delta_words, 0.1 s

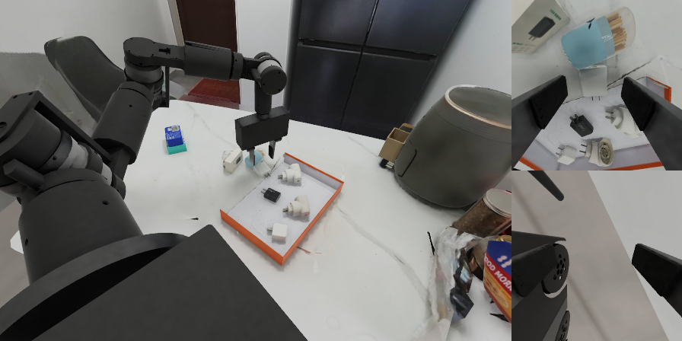R 404 1036 -267, 16 97 17, 69 2 -72, 86. L 21 544 592, 0 100 0, 88 0 47, 62. Base. Head 50 46. Camera 607, 0 72 70, 100 0 0

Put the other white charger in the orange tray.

R tipaway 0 L right 1 down 11 near 4 ccw 3 close 1 B500500500
